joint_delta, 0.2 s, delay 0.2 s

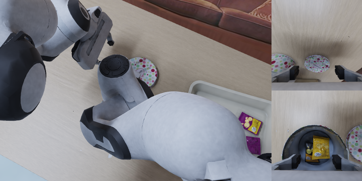R joints 19 30 22 -122 -20 149 11, 426 155 74, 0 1 -100, 100 0 0, 67. L joints 7 31 7 -113 -47 130 -5, 587 293 95, 7 -51 -85, 99 14 0, 78. Camera 173 -25 873, 38 19 -90, 44 -90 0

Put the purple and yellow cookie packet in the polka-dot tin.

R499485502491504495499503 L500500500500500500500499
